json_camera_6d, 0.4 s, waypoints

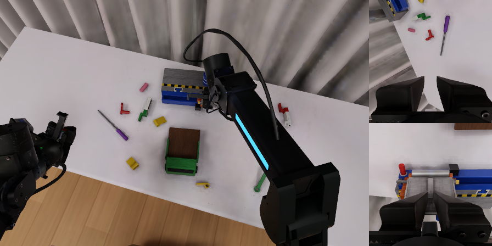R 96 -64 737, 4 0 100, -99 -10 4, 8. L -278 24 600, 7 -37 93, -48 80 36, 19. Camera 763, 0 -39 -92
{"right": {"position": [0.096, -0.064, 0.737], "rotation": [-0.097, 0.995, 0.004, -0.995, -0.098, 0.037], "gripper": 0.008}, "left": {"position": [-0.278, 0.024, 0.600], "rotation": [0.876, 0.467, 0.119, -0.476, 0.802, 0.361], "gripper": 0.019}}

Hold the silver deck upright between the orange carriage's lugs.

{"right": {"position": [0.097, -0.073, 0.741], "rotation": [-0.097, 0.995, 0.012, -0.995, -0.097, 0.039], "gripper": 0.000}, "left": {"position": [-0.278, 0.024, 0.600], "rotation": [0.876, 0.467, 0.118, -0.476, 0.803, 0.359], "gripper": 0.019}}
